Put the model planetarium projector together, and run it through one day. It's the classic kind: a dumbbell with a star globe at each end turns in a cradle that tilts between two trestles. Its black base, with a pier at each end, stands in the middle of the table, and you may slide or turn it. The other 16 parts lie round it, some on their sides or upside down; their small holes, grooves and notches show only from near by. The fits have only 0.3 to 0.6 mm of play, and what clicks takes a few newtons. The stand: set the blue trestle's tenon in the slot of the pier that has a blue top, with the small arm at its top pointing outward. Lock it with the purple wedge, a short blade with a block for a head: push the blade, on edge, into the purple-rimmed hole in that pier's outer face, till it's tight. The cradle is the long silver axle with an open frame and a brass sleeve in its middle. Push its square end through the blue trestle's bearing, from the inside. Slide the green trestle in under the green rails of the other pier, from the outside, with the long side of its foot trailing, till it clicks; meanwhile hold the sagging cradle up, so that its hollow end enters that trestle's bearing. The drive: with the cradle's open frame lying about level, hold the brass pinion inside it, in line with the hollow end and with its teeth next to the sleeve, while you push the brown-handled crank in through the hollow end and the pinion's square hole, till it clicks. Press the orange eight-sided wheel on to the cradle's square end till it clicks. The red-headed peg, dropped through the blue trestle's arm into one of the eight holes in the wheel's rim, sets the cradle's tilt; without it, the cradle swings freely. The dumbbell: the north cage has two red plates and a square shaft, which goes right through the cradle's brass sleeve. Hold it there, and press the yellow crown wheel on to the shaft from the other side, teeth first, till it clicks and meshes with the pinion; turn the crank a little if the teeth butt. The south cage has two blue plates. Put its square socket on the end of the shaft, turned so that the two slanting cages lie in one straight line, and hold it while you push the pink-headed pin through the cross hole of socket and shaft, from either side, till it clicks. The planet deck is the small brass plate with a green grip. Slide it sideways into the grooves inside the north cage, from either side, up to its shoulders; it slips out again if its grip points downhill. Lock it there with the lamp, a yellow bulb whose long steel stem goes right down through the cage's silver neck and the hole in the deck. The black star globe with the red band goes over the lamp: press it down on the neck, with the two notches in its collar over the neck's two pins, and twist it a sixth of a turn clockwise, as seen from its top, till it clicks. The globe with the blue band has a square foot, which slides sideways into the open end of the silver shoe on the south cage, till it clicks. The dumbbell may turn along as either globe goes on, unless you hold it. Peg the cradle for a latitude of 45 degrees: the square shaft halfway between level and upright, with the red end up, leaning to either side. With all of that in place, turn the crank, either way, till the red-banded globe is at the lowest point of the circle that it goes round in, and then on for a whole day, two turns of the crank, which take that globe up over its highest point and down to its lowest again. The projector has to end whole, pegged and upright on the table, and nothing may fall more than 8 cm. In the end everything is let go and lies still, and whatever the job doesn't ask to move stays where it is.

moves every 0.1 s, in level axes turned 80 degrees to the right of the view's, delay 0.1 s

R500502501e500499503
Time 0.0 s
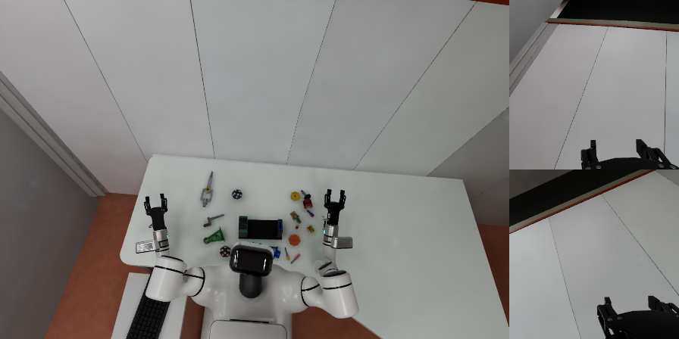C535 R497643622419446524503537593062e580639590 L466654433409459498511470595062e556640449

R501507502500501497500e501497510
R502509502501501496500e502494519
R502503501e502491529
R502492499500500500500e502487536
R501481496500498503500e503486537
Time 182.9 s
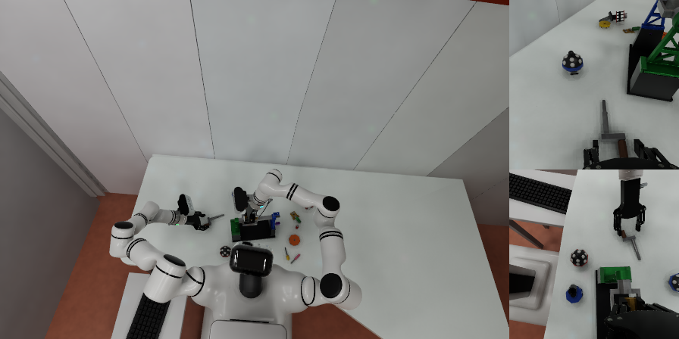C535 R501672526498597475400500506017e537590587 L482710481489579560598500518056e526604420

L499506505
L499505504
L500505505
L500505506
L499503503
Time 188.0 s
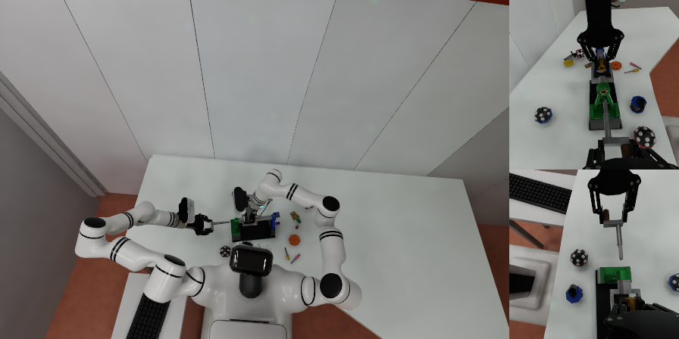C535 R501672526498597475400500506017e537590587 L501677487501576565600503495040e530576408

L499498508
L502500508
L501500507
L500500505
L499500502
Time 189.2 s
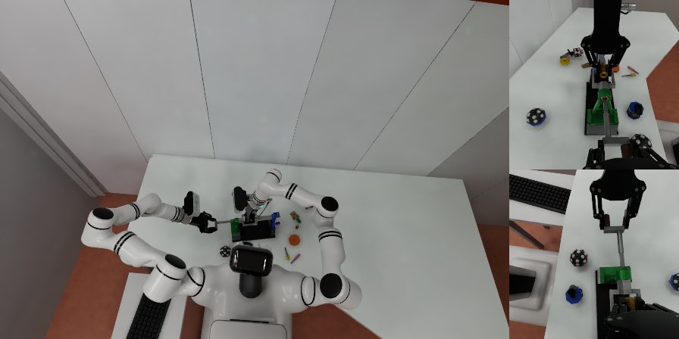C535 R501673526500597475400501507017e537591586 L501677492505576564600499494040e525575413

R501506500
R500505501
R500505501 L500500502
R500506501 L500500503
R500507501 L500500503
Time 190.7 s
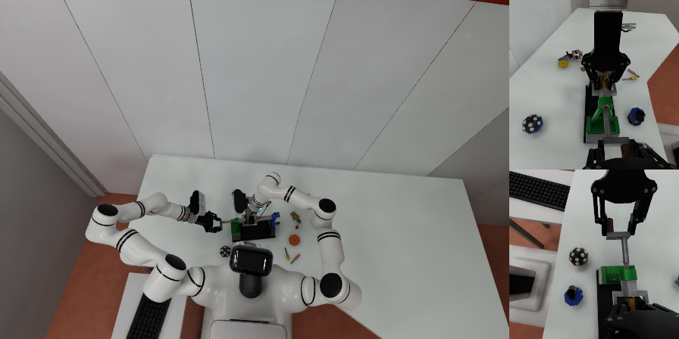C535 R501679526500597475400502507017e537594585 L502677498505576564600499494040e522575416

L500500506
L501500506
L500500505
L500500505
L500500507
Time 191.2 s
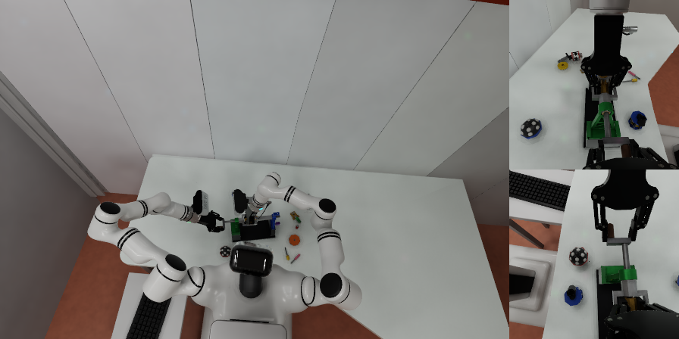C535 R501679526500597475400502507017e537594585 L502677500505576564600499494040e521575417

L501500506
L500500500
L500500500
hold
hold
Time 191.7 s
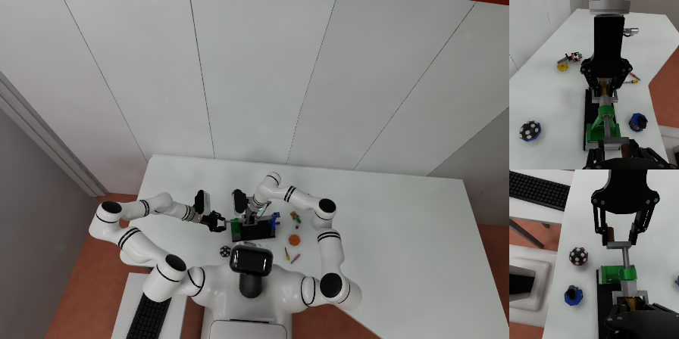C535 R501679526500597475400502507017e537594585 L502677502505576564600499494040e520575418

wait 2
L500500503
R500500501500499501490 L500500506
L500499505
L500499503
L500500502
L500500503
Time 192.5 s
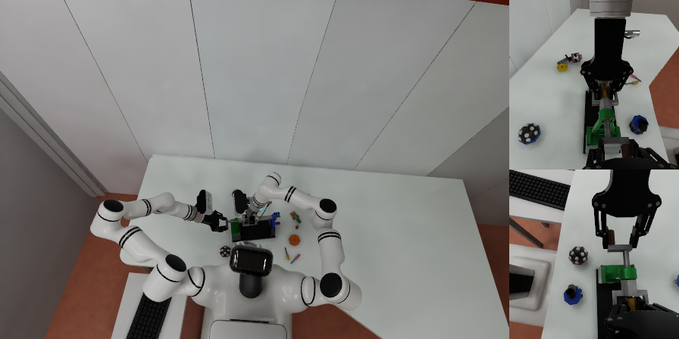C535 R501679526499597475400501506017e537594586 L502677503505576564600499494040e519575419

L501500503
L500500503
L500500502
L500500503
L500500504
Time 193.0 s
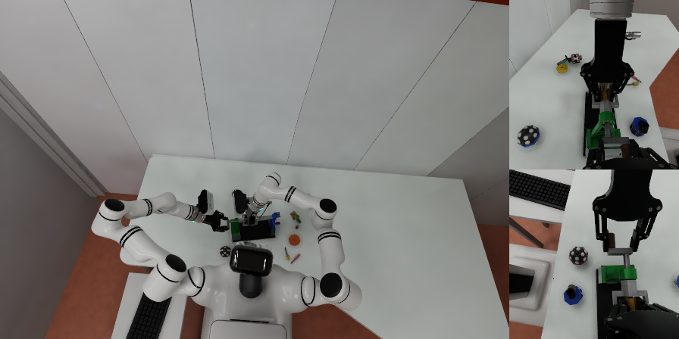C535 R501679526499597475400501506017e537594586 L502677505505576564600499494040e519575420

L500500503
hold
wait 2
L501499503500499501490
L501499505
L500500506
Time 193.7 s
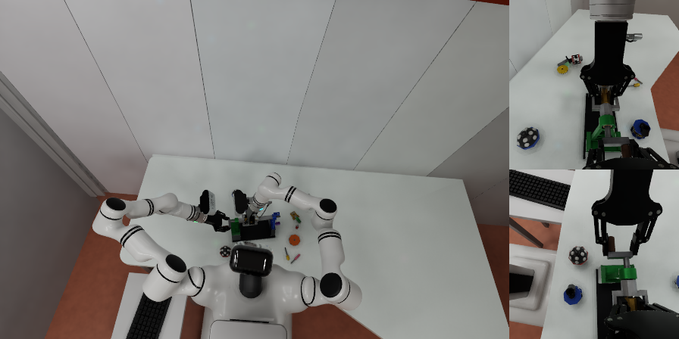C535 R501679526499597475400501506017e537594586 L502677507504576564600500495040e518575421

L500500506
L500500506
L500500506
L500499506
L500500505
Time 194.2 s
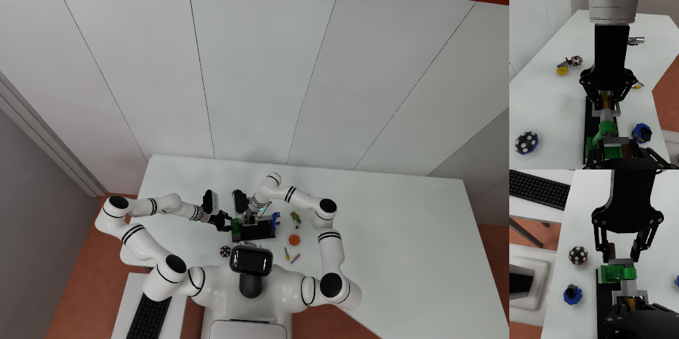C535 R501679526499597475400501506017e537594586 L503677510504576564600499495040e516575423

L500500504
L500500503
L500500502
L500500502
L500500503
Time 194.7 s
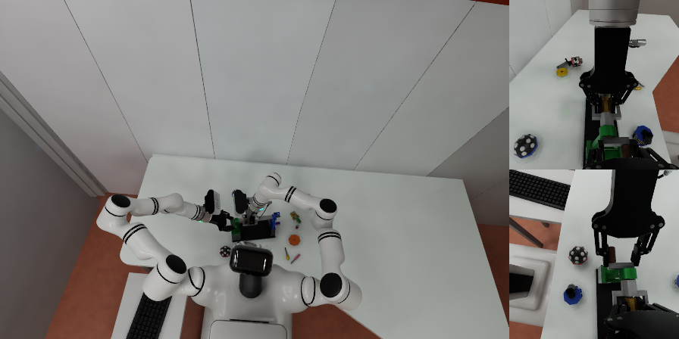C535 R501679527499597475400501506017e537594586 L503677511504576564600500494040e516575424

L500500503
L500500500
hold
hold
hold
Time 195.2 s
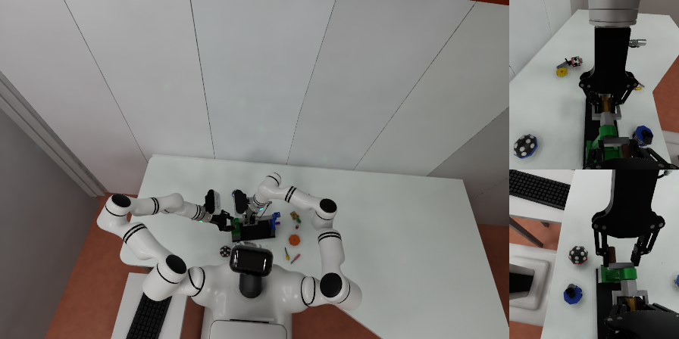C535 R501679527499597475400501506017e537594586 L503677511504577564600500494040e515575424

hold
L500499502499500500490
L500498503
L500498504
L500498504
L500500500
hold
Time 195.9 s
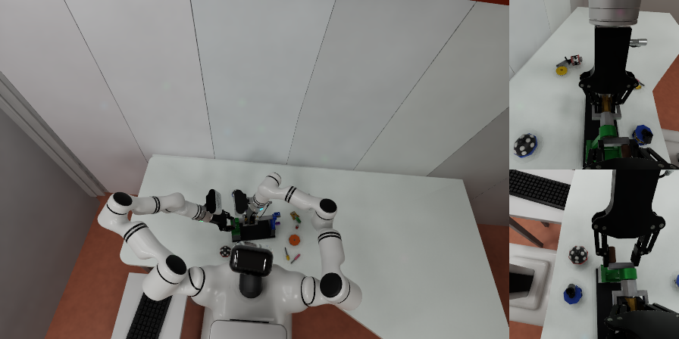C535 R501679527499597475400501506017e537594586 L503677511504577563600500494040e515574425

hold
hold
hold
R500500500499500500514 L500500501500500500514
R500500500499500500510 L500500501500500500510
R500500500500500500507 L500500501500500500507
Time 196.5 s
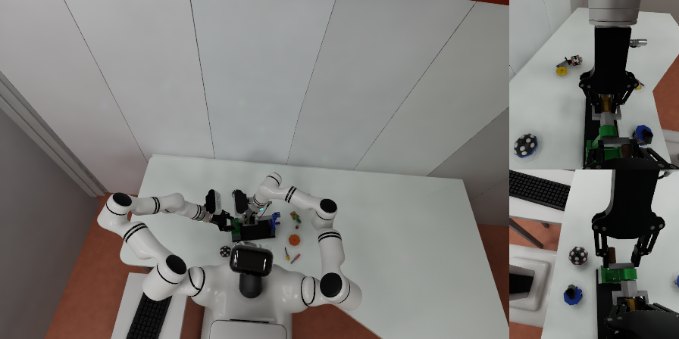C535 R501679526499597474400501506026e537594586 L503677511504577563600500494049e515574425

hold
hold
hold
R500492504 L500495496
R500483505 L500490492
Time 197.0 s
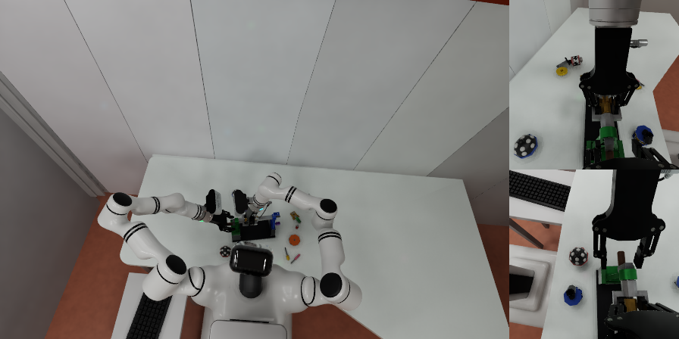C535 R501678527499597475400501506026e538593588 L503676511504577563600499494049e516572424

R504473516500504501537 L498482483499500500500
R507467527501509502537 L497477477
R508475535502512504524 L496483470495499501500
R509484535501513505506 L498491465492499502500
R508490530501511504500 L498494470493500502500
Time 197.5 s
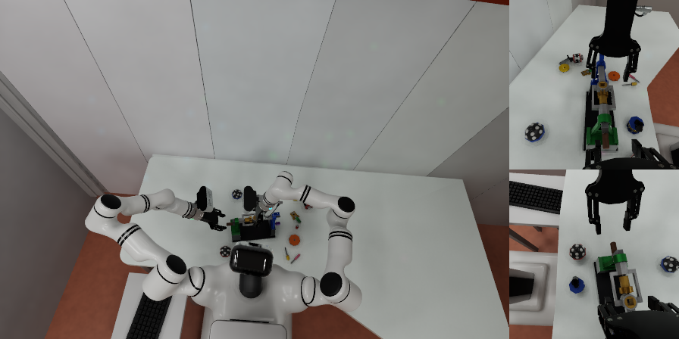C535 R506665538492597476403497522062e542587601 L502669499503581558600500495049e520564420

R508493530500512504500 L498497484496500501500
R511495531500514504500 L499499496
R508498527500511503500
R506500526499511504500
R508503532499515505500
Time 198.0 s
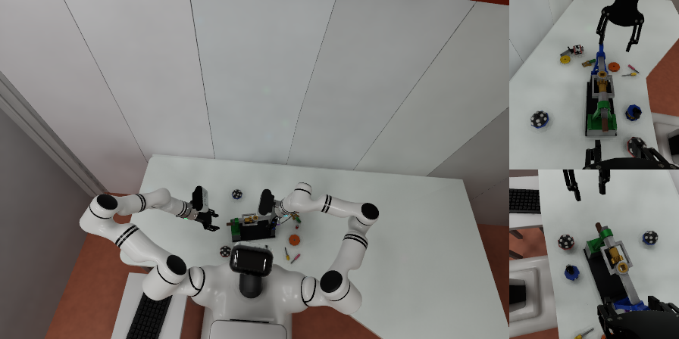C535 R510663552480596479410491543062e551586616 L502668495503583556600500495049e522560420

R507503526500511504500
R503506525499510504500
R501509530498514505500
R503509527499511503500
R501513524498510503500
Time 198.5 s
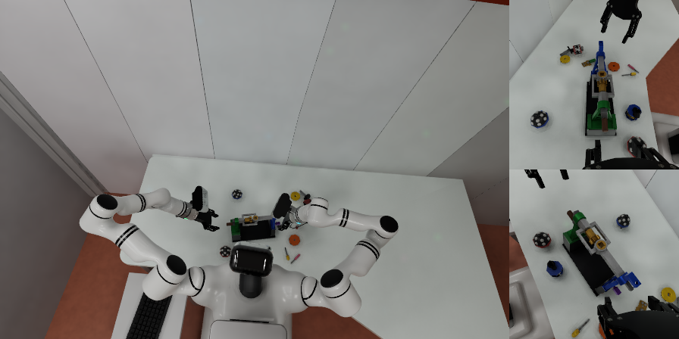C535 R512667566469594483423486562062e564588626 L502668495503583555600500495049e522560420

R499518527497512505500
R501519528498511504500
R503520524498511503500
R503524524497512504500
R505526523497511504500
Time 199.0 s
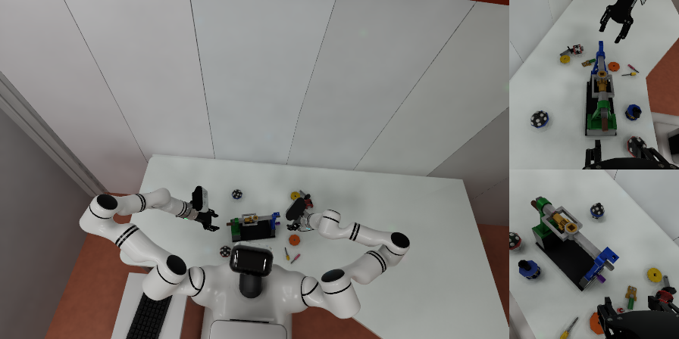C535 R511676579458590486439483577062e579595632 L502668495503583555600500495049e522560420

R510527520496511504500
R513528517495512504500
R516528515496511503500
R519526511495511504500
R524526508494513505500
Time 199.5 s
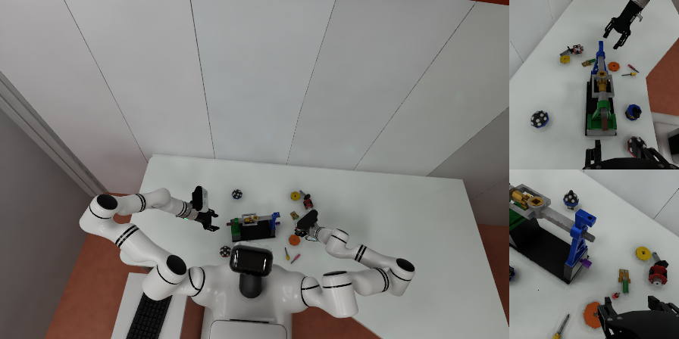C535 R516689589447584490458484589062e599606630 L502668495503583555600500495049e522560420

R522522504495511504500
R524517496494511505500
R528515493492514507500
R521511494494509503500
R517504489494509503500
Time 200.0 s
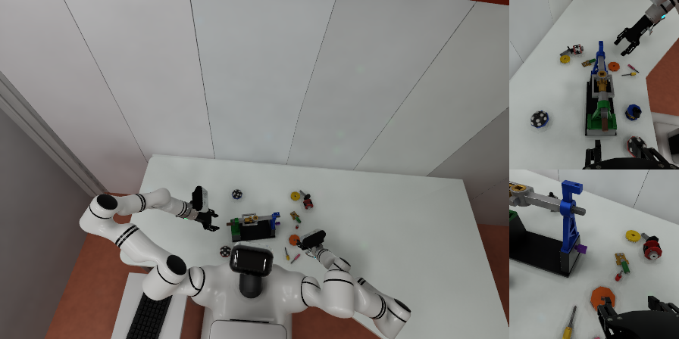C535 R529698589439579494478490597062e624617619 L502668495503583555600500495049e522560420

R515498485494511507500e543513457
R516501485494510505500e538509459
R506506490495507503500
R499510492497504502500
R498511493498503502500
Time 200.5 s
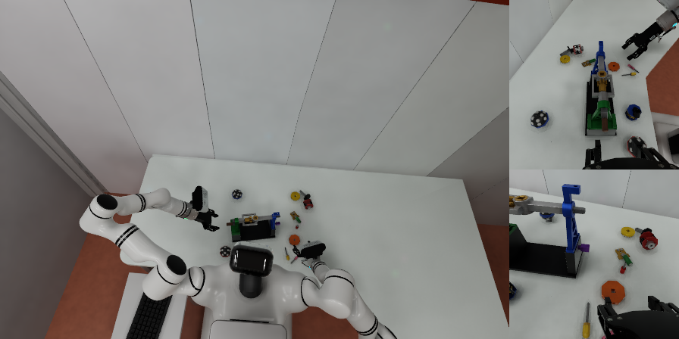C535 R533700584432574497492496600062e636621605 L502668495503583555600500495049e522560420

R497508493497503502500
R498506494497502502500
R498505495498502502500
R498505497
R498505497499502501500
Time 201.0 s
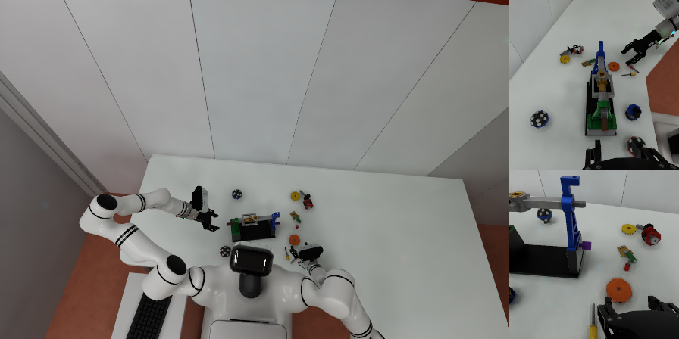C535 R532703582430572497496499600062e637624599 L502668495503583555600500495049e522560420

R498504497499502501500
R499502497
R498500498
hold
hold
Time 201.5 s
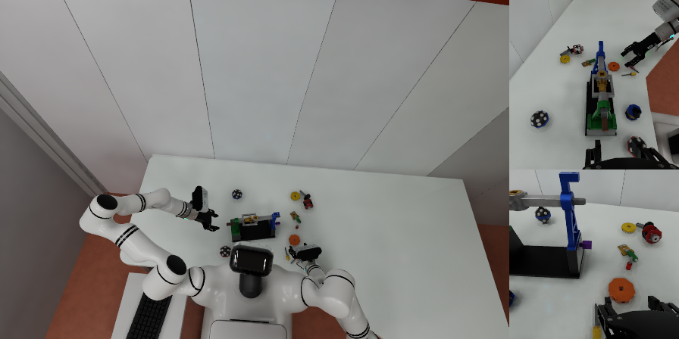C535 R532705581430571498497500600062e637626596 L502668495503583555600500495049e522560420

hold
R492506500
R486511500
R485510499
R488507498499500502500
R491506498
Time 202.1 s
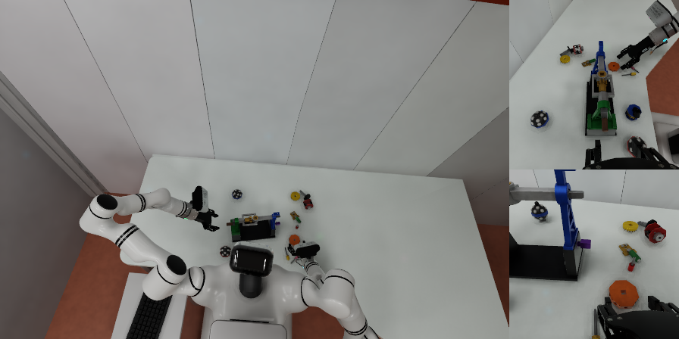C535 R527709581429571498497500600062e633629596 L502668495503583555600500495049e522560420

R492505498
R492504499
R494504499
R495504499
R494503499
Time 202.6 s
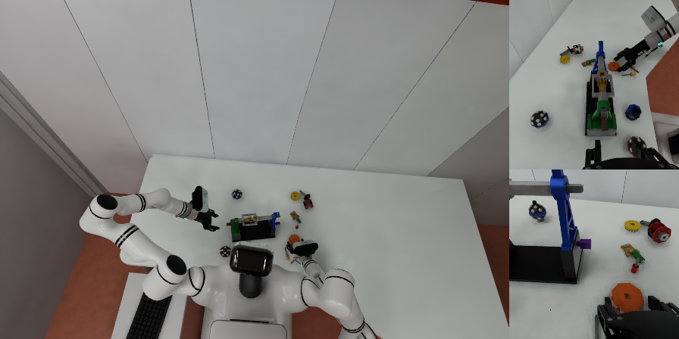C535 R524712581429571498497500600062e630631595 L502668495503583555600500495049e522560420

R494503500
R496502499
R498501499500500500460
R498500499500500500460
R499500500500500500460
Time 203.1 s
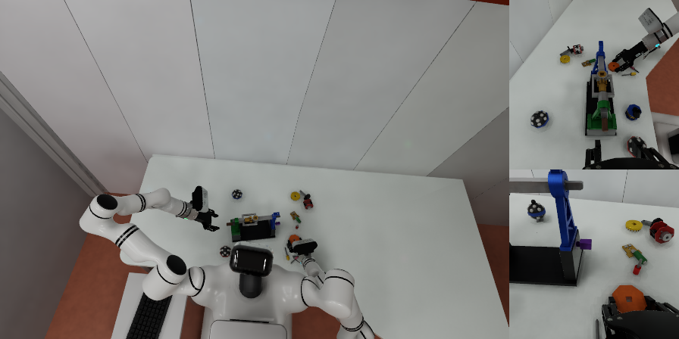C535 R522713581429571498497500600050e629632595 L502668495503583555600500495049e522560420

R500500500500500500460
R500500500500500500460
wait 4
R500489500 L502497505504494496500
R500478500 L504493511507489492500
R500479499493502498490 L506494515507487489500
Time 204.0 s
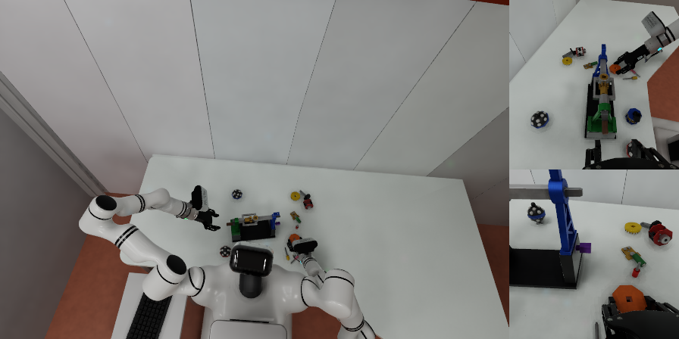C535 R522708581429570498498501600050e628631598 L502666497502580560600495503049e523561418

R500486500487505495490 L507495518507488488500
R497489501486506494490 L508495520508489489500
R496490499485506494490 L508496520508488489500e503519491
R495492499485507493490 L509497522507488488500e502521492
R495492499486507493490 L510498523507490488500
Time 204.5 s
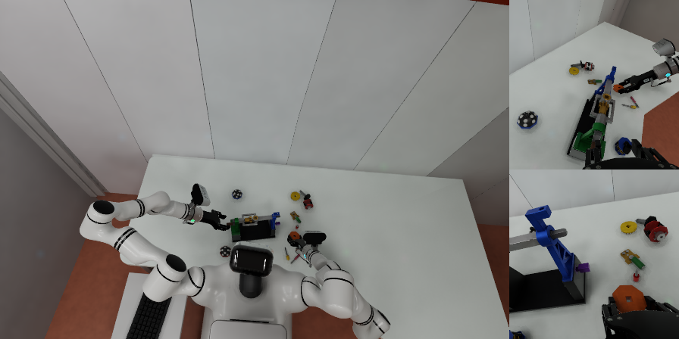C535 R521703580436576486512528595050e622627610 L506664507504571570593472523049e523568416

R494491497486506493490 L510497525508490488500
R494491498486507493490 L510497526508490487500
R493491499486507492490 L510498527507490486500
R494491498486507491490 L509498527507490487500
R493490500487507491490 L509499527507491487500e502531499
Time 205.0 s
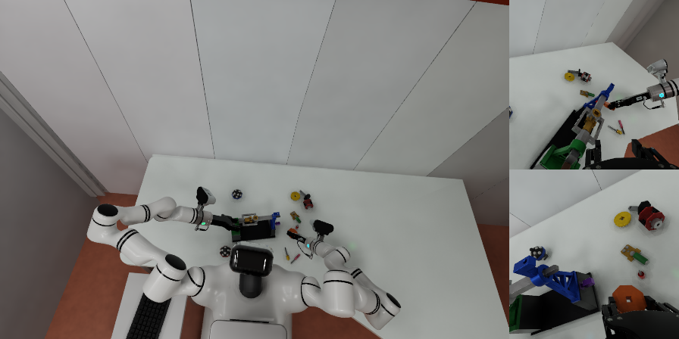C535 R518698578444579473530549582050e612621620 L511663520506560580579448533049e522579416

R493490499487508491490 L511500528507491486500e503534500
R493490499488508490490 L510501527507493487500
R493489497488507490490 L510500527507492486500
R492489498488508490490 L509501527507492485500
R492489498488508489490 L510502526507493485500
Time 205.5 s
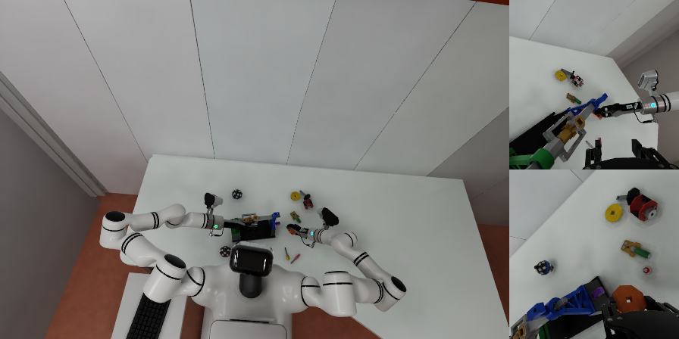C535 R514693577454580462551559562050e601616626 L517663534508548587557426536049e523594418

R493489497488508488490 L509502526507493485500e509536507
R492488497488508488490 L509502525507493484500e512537508
R493489497489508488490 L509503523508494486500
R493489497489508488490 L509503522507494484500
R493489496490507488490 L508504520507495483500
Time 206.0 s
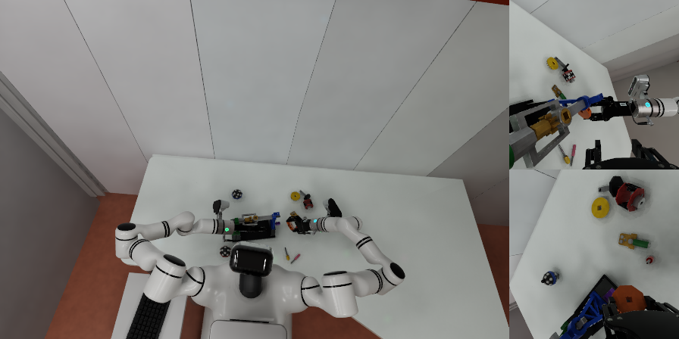C535 R511688576465580451573556540050e591613627 L521664546508535593529409531049e527610423

R492489496490508487490 L506504519507496484500
R492488495490507487490 L505505517507495484500
R493489495490507487490 L506505515507496483500e520529514
R493489494491507486490 L504503508504498490500e515520509
R494490495491507485490 L502501503
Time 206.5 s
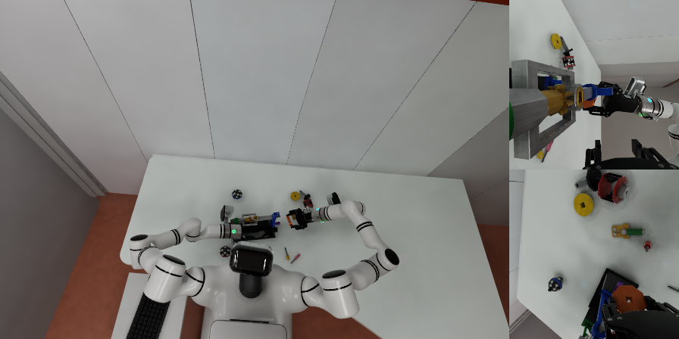C535 R507683575477578441590540518050e578611626 L524667553510522597503403522049e533622429

R493489495492507486490
R494490495492507485490
R495491494492507485490
R495492494493507485490
R496492493493506485490
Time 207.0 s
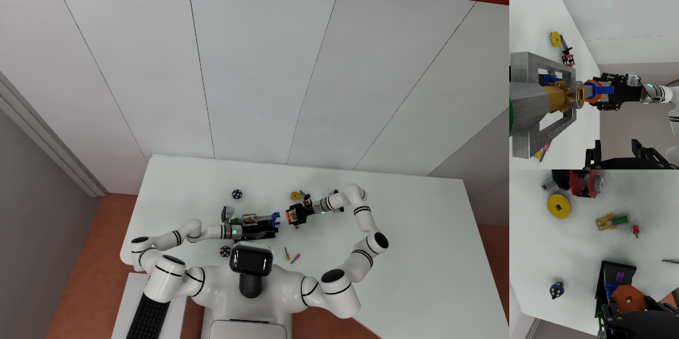C535 R504679574489573433599515500050e565607620 L524667554510522597503402522049e534623430

R496493492494506484490
R497495490496503491490
R498496488498499498490
R500499492499500499490
R500500493
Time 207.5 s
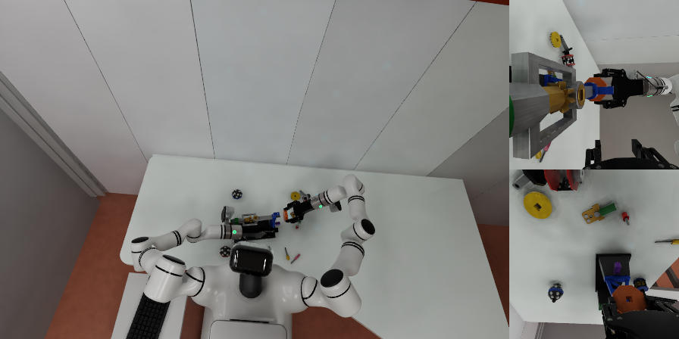C535 R503677570496570429600500494050e555605614 L524667554510522597503402522049e534623430

R500500494500500499490
R500500497
hold
hold
hold
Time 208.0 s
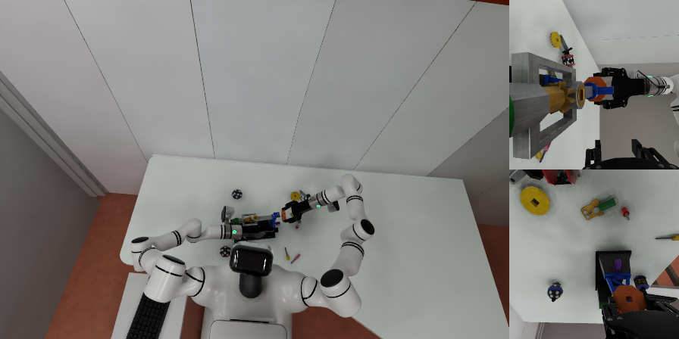C535 R503676568496570429600499494050e555605614 L524667554510522597503402522049e534623430

R501500497501499501490
R501499494501499502490
hold
R500501501
R499501500
R499500499
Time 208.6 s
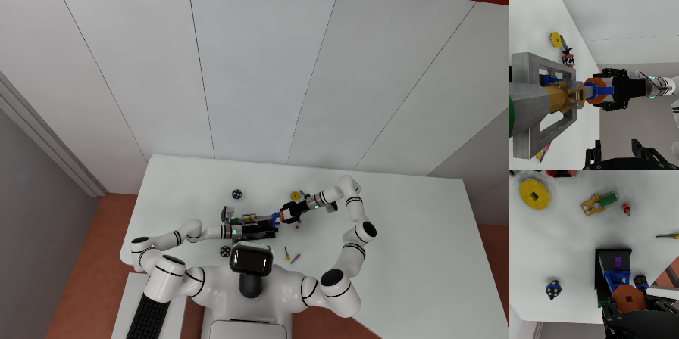C535 R503676566496570429600501495050e557606615 L524667554510522597503402522049e534623430

R499500499
R499500499
R499501498
R500501495
R500500494
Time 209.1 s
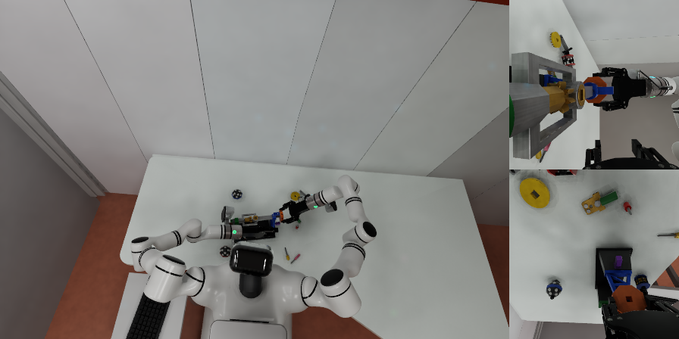C535 R503676565495571429600501495050e557606615 L524667554510522597503402522049e534623430

R500501495
R500501494
R500500493
R500500496
R500501498
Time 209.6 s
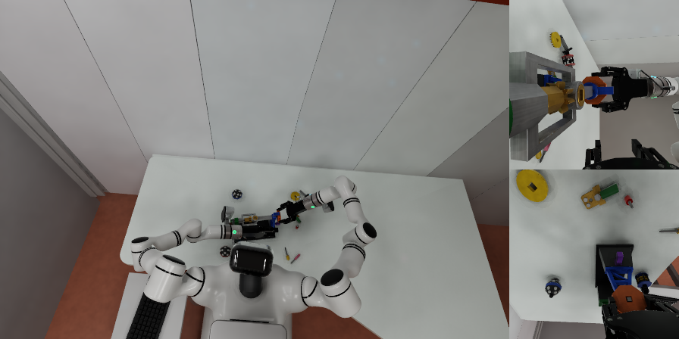C535 R503676563495571429600501495050e558607615 L524667554510522597503402522049e534623430

R500501497
R500500497
R500500497
R500501497
R500501497
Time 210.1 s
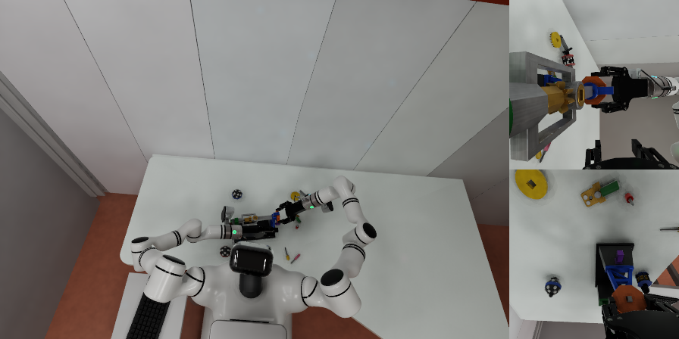C535 R503676561495571429600501495050e558607615 L524667554510522597503402522049e534623430

R500501498
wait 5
R500500500
hold
hold
hold
R500500499
R500499498
R500499497
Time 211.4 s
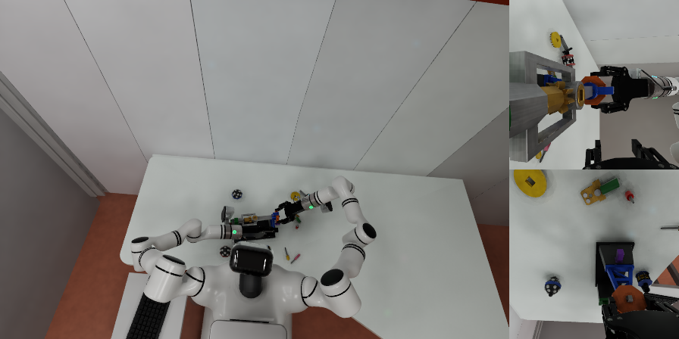C535 R503676561495571429600501494050e558608615 L524667554510522597503402522049e534623430

R500500498
R500500498
R500500498
R500500498
R500500498
R500499498
R500499498
R500500498
R500500498
R500500498500500500514
R500500498500500500510
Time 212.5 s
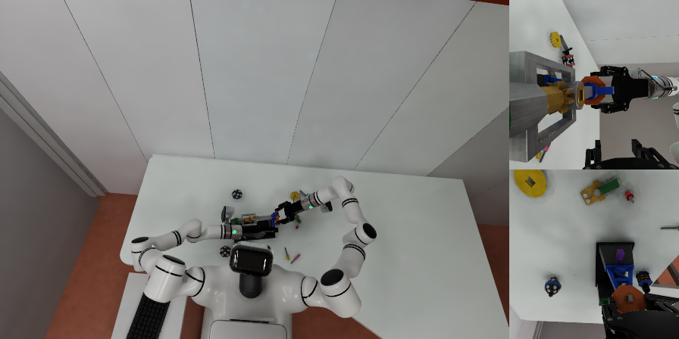C535 R503676560495571430600501494051e558608615 L524667554510522597503402522049e534623430

R500499498500500500507
hold
hold
hold
R500493507
R500487513
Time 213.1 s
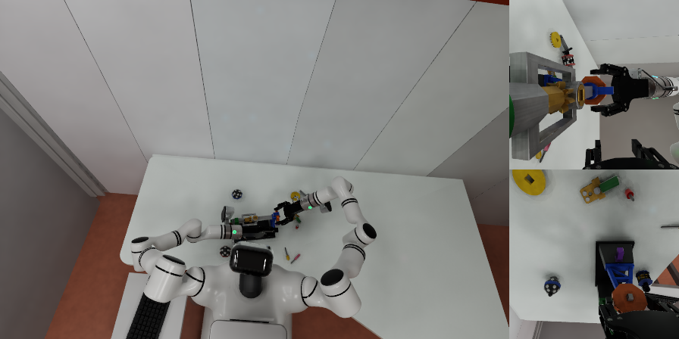C535 R503675561496571430600501494058e559607616 L524667554510522597503402522049e534623430

R501487517502498505500
R501488517504497509500
R503497515507496513464
R503504512509495515464
R504509509510495514477
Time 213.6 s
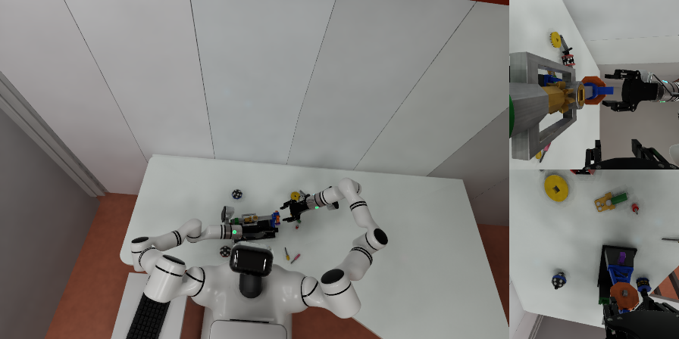C535 R504672567487575435598519502028e567606622 L524667554510522597503402522049e534623430

R503510509510494515495
R505511508511494514500
R505513509511494513500
R505513508511493514500
R506514509512494513500
